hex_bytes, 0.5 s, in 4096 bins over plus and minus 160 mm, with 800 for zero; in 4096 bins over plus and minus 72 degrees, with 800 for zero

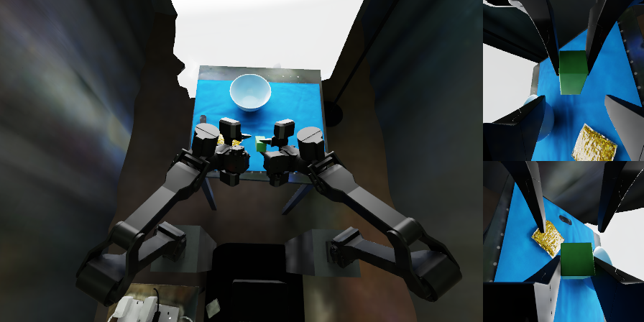R 74 717 327, -68 50 53, 2 -72 70, 24. L 27 714 325, 70 50 50, -2 72 -70, 59. Camera 878, 1 93 36, 100 -1 0

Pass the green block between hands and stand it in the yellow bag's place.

7FB8007FD8037FC803FFF81F7F689580D8057F650B
